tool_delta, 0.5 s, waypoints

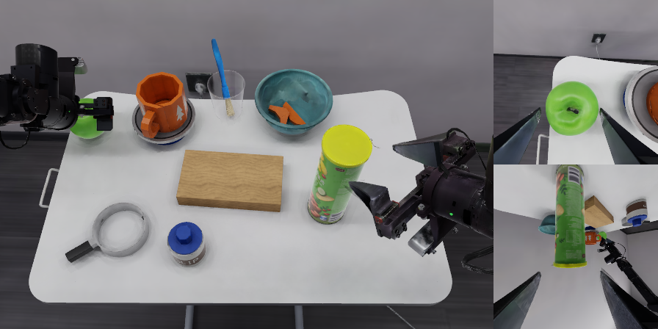R 173 488 299, -55 51 66, -77 0 -64, 87. L -334 652 518, 0 84 54, 100 -1 1, 86. Camera 708, -1 85 53, 100 1 0

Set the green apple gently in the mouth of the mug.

R500500500500500500501 L503500517500501501501
